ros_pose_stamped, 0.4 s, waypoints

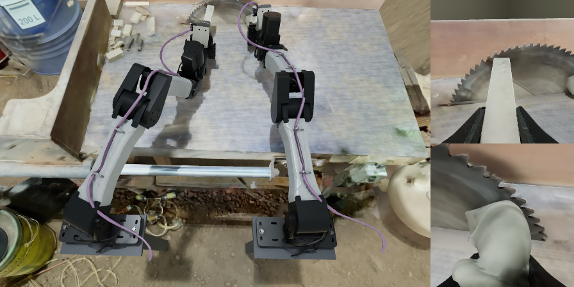R 751 -189 28, 92 14 -36, 15 -99 0, 33. L 661 4 84, 99 -15 3, -15 -99 -1, 23. Camera -63 -41 726, 41 0 -91, 2 -100 0
right_pose: {position: {x: 0.7506, y: -0.1891, z: 0.0277}, orientation: {x: -0.823, y: -0.060, z: -0.563, w: 0.043}}
right_gripper: {position: 0.0327}
left_pose: {position: {x: 0.6605, y: 0.0039, z: 0.0836}, orientation: {x: 0.693, y: -0.054, z: 0.717, w: 0.050}}
left_gripper: {position: 0.0232}

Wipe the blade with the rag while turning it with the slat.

right_pose: {position: {x: 0.7507, y: -0.1891, z: 0.0280}, orientation: {x: -0.823, y: -0.060, z: -0.563, w: 0.043}}
right_gripper: {position: 0.0000}
left_pose: {position: {x: 0.6642, y: -0.0007, z: 0.0822}, orientation: {x: 0.694, y: -0.051, z: 0.717, w: 0.047}}
left_gripper: {position: 0.0001}
